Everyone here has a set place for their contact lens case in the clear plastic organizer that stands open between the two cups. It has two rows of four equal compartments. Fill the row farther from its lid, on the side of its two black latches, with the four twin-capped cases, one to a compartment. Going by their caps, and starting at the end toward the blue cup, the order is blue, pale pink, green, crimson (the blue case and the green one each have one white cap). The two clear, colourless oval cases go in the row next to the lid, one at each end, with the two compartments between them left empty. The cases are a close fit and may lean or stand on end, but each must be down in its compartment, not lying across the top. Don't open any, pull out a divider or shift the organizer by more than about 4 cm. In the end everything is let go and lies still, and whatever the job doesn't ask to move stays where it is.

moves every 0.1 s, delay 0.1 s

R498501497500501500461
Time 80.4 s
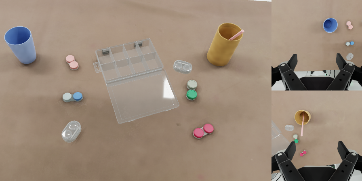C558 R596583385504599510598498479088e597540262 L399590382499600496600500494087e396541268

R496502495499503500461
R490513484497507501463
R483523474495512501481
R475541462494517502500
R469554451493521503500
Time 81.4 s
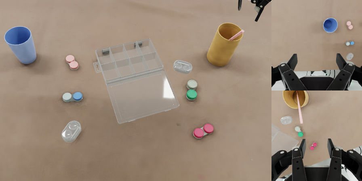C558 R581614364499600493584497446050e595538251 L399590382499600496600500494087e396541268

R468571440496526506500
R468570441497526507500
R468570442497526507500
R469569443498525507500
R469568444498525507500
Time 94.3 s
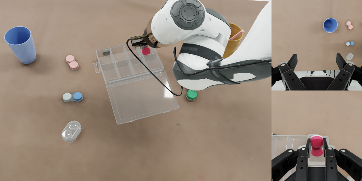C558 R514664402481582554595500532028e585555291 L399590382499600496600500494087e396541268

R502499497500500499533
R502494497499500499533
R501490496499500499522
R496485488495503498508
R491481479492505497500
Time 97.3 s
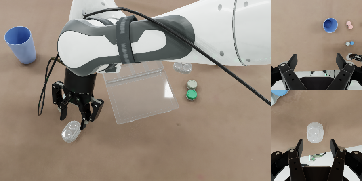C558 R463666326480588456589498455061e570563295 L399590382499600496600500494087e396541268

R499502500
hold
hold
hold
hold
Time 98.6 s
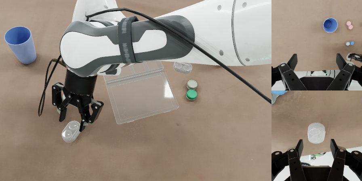C558 R462668325477586455589500455061e571564296 L399590382499600496600500494087e396541268

R500520501
R499518502
R499513503
R499509504
R499506504
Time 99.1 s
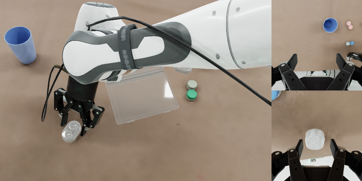C558 R463673324477586454589500455061e570566297 L399590382499600496600500494087e396541268

R499505504
R498504503
R498503502
R497502502
R498500503
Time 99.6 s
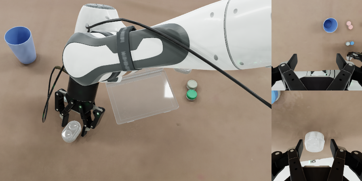C558 R463674325478586455589500455061e570566297 L399590382499600496600500494087e396541268

R498500503
R499500503
R500500502
hold
hold
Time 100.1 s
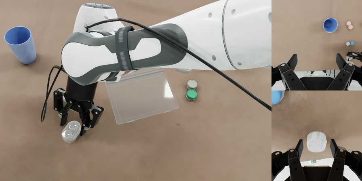C558 R462674325477586455589500455061e569566297 L399590382499600496600500494087e396541268

hold
hold
R501499499
hold
hold
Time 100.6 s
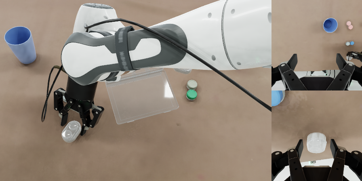C558 R462674326478586455590500456061e569567297 L399590382499600496600500494087e396541268

hold
hold
R500500499500500499460
R500499499500500499460
R500499500500500499460
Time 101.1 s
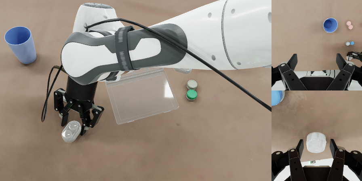C558 R463674325478586455590500456042e569567297 L399590382499600496600500494087e396541268

R500499500500501500460
R500496501500501500461
R501491501500501500461
R508475508503498498461
R516460515506495497490
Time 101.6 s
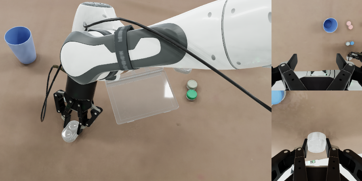C558 R462673326479587455590500456040e569566297 L399590382499600496600500494087e396541268

R532447531513489495490
R547440543518485494490
R560449553523480493490
R567462558525477494490
R570479560526475495490
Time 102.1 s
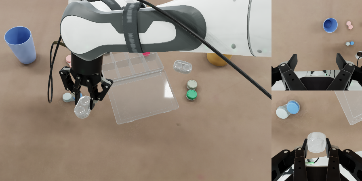C558 R476656342493596473596499473040e573560291 L399590382499600496600500494087e396541268

R571492558526475496490
R572500556526474498490
R573502555527474499490
R574501553527474501490
R575498551527474501490
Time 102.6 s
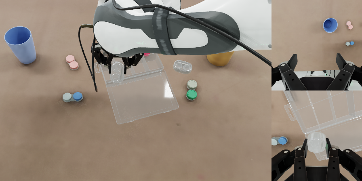C558 R495654366499600501600501500040e579553286 L399590382499600496600500494087e396541268

R571497544525476502490
R567497538523478502490
R552497524518484502490
R539497512513488501490
R525497501508493500490
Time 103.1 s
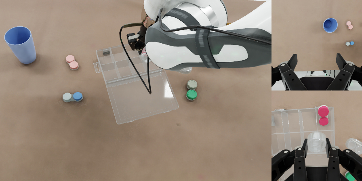C558 R515655385491596528597502525040e586548280 L399590382499600496600500494087e396541268

R516496495505495499490
R513495494503497499490
R512495494503498499490
R512495494503498499490
R512496494502498499490
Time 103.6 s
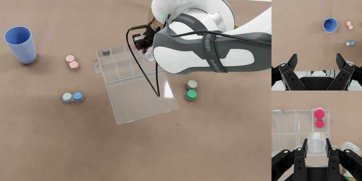C558 R517655386489595531596502529040e587547278 L399590382499600496600500494087e396541268

R512497494
R511498495
R506499497
R501500498
R498501500
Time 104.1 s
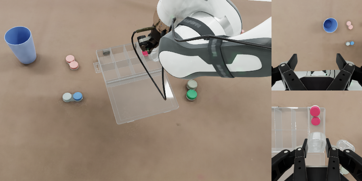C558 R521653384491594533595499530040e588545275 L399590382499600496600500494087e396541268

R496501501
R496501501
R496501501
R496501501
R496501501
R497501501
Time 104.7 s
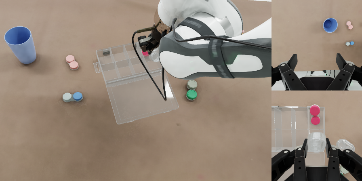C558 R521653384490594533595499530040e588545275 L399590382499600496600500494087e396541268

R497501502
R497501502
R497505502
R497510503
R497516503
R498520504
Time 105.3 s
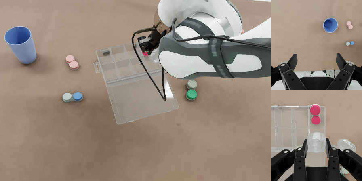C558 R521655384489594532595501530040e588546276 L399590382499600496600500494087e396541268

R499522504
R501522504
R502520504
R502517504503500498490
R501513503503501498490
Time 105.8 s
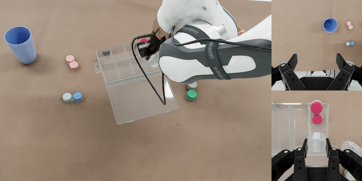C558 R520662384487594530595503531040e588548280 L399590382499600496600500494087e396541268

R501510501503501498490
R501506500502502497490
R502504500502502497490
R502503500502502498490
R502502500502502498490
